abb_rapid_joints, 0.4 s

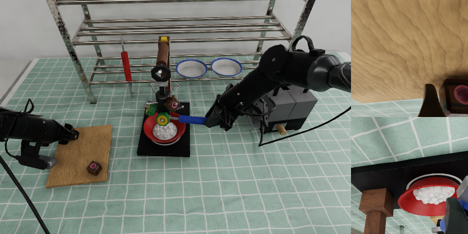R joints 19 111 -81 35 51 106, 387 -70 108, 15 52 -84, -96 28 0, 20. L joints 15 107 -55 -58 20 -98, 419 334 29, 54 -19 -82, 31 95 -1, 41. Camera 0 29 528, 69 -2 -72, -3 -100 -1
T_ROB_R: MoveAbsJ [18.9,111.2,-81.4,34.6,50.8,105.9], vmax, fine, tool0;
T_ROB_R: g_MoveTo 19.9;
T_ROB_L: MoveAbsJ [14.5,107.2,-55.1,-58.3,20.1,-98.5], vmax, fine, tool0;
T_ROB_L: g_MoveTo 41.2;

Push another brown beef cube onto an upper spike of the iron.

T_ROB_R: g_MoveTo 0.0;
T_ROB_L: MoveAbsJ [14.1,107.2,-55.3,-57.4,19.6,-99.4], vmax, fine, tool0;
T_ROB_L: g_MoveTo 26.8;
